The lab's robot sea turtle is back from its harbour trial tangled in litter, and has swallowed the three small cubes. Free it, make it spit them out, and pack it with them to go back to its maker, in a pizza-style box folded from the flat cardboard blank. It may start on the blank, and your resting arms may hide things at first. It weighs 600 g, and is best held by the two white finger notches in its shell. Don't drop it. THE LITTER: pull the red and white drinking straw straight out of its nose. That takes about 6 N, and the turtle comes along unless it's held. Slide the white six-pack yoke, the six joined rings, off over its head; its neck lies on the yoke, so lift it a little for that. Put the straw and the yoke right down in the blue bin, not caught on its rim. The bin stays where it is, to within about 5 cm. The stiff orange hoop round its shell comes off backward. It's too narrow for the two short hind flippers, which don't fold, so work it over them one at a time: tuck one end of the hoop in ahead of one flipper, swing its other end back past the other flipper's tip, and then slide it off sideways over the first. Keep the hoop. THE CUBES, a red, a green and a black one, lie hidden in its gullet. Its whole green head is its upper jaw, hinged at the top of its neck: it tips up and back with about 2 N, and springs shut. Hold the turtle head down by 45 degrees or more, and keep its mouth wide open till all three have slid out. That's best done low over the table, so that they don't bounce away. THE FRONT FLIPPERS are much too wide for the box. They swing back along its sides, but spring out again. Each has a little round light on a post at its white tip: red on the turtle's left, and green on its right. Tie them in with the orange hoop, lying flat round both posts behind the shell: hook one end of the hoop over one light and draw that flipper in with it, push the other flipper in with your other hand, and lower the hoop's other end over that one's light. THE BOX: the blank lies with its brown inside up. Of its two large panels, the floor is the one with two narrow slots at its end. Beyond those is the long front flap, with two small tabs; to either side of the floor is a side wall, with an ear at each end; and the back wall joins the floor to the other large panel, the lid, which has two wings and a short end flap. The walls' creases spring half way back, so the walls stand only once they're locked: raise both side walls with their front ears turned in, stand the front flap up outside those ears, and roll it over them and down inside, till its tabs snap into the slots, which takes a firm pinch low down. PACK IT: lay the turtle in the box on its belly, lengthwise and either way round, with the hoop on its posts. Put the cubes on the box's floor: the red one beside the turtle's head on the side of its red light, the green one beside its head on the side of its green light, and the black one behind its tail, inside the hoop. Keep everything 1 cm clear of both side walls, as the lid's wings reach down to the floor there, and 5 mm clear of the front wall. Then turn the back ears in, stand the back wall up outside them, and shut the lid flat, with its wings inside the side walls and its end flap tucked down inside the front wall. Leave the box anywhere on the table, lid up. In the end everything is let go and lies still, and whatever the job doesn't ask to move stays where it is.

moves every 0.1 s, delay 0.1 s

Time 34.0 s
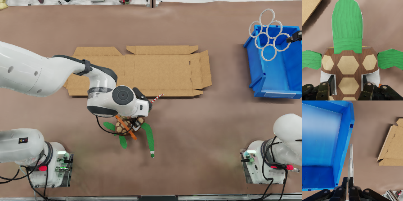C569 R652678392468589533406475478004e616593267 L476742317497600499569501428046e391596302

R537496486501514503497 L506498500501500497490
R529496487502511503497 L505498500501500497490
R529501487502511503497 L503499500
R530506487501512503497
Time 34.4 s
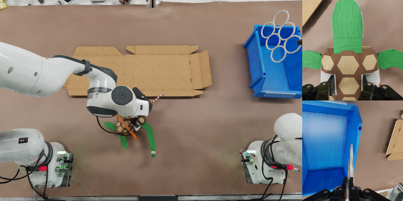C569 R663678389471588537404472491004e616593268 L477741317499600500569500428046e391596301

R528508488501511503497
R522519490501509504497
R516529493502507505497
R507537497502504505497
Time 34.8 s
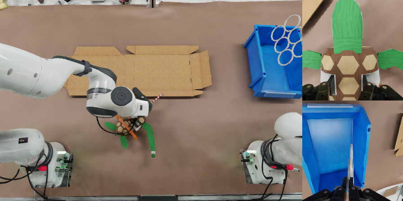C569 R673683386474588539404471502004e617593270 L477741317500600500569500427046e391596300

R500540500503502505497
R494540504504500505497
R491539506505498505497
R489539507505498504497
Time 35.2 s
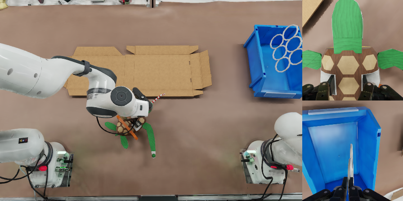C569 R676696384473588538405468507004e622591274 L477741317500600500569500427046e391596300

R489539507505498504497
R490538506505498504497
R490537506505498504497
R491525506505498503497
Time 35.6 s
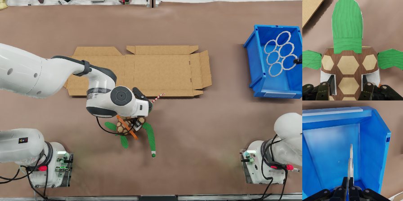C569 R675708384471587539406466507004e629590279 L477741317500600500569500428046e391596300

R491523506504498504497
R491520506505499505497
R492514506505499504497
R492513506505499505497
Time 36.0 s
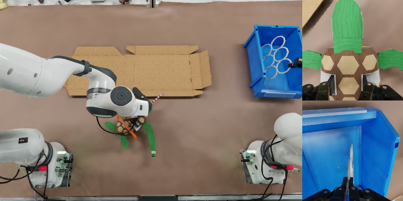C569 R674717384468586538408462506004e635589284 L477741317500600500569500428046e391596300

R492511506505499505497
R493510507505499505497
R495506508505499504497
R495504508505500504497
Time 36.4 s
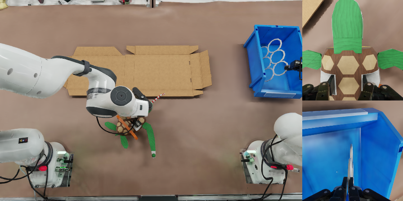C569 R673721383464585538409459506004e638590288 L477741317500600500569500428046e391596300

R495503509506500504497
R495504509506500504497
R495505508506499504497
R495504508505499504497
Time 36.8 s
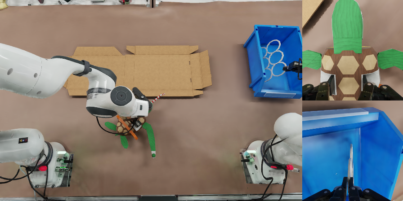C569 R673724384462584539410456507004e641590290 L477741317500600500569500428046e391596300

R494503507505499503497
R494501507504499503497
R493500507504499503497
R493499507504499502497
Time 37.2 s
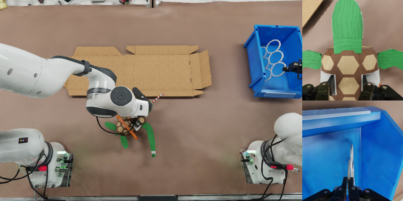C569 R673725384461583539411455506004e642590291 L477741317500600500569500428046e391596300

R493498506504499502497
R493498506504499502497
R493498506504499502497
R493498506504499502497
R493498506504499502497
R493498506504499502497
R494498505504499502497
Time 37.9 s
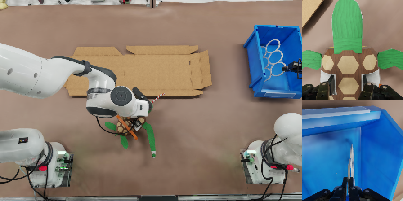C569 R673725384460583540411455506004e643590291 L477741317500600500569500428046e391596300

R497497503503500501497
R499497502
R499497501
R499497501
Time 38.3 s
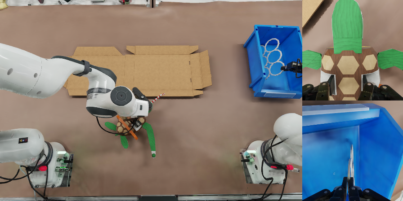C569 R672725385460582541411454505004e643590292 L477741317500600500569500428046e391596300

R500497501
R500497500
R500497500
R500497500
R499497501
R499497501
R499497500
R500497500
R500497500501500501523
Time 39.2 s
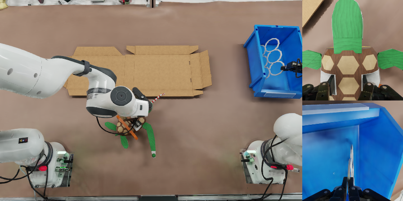C569 R672725385460582541411454505004e643590292 L477741317500600500569500428046e391596300

R500497500501500501523
R499497500501499501523
R499497500501499500511
R499497501
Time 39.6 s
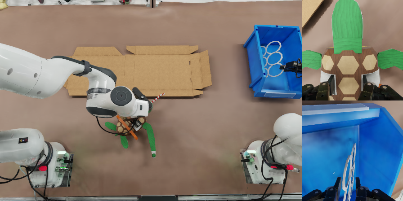C569 R672725385459581542412454505027e643590292 L477741317500600500569500428046e391596300

R499497501
R499497501
R499498500
R499498500
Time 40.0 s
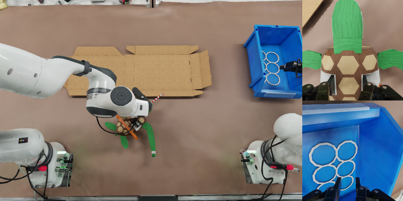C569 R672725385459581542411454504027e643590291 L477741317500600500569500428046e391596300

R499498500
R499498500
R504488495
R509478490
R514468484
R517460478
R515447477
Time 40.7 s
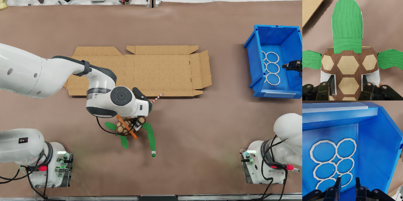C569 R674721385458580543412452502027e642590289 L477741317500600500569500428046e391596300

R510436478497500499500
R497442481496492497500
R486453482495485495500
R478474483494479493500
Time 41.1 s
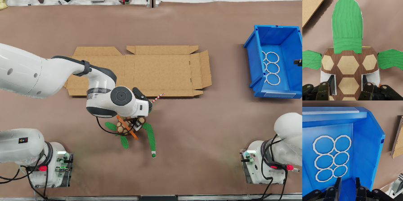C569 R676705382455579542412452496027e635589281 L477741317500600500569500428046e391596300

R476489484493477493500
R475499486493475493500
R475503488493473492500
R477504489494472492500
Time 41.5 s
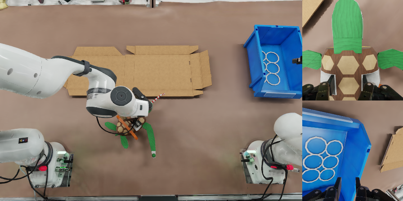C569 R666699378451583527414457475027e631589278 L477741317500600500569500428046e391596300

R478504490494472492500
R479504490494472493500
R480504491494472493500
R481504491494472493500
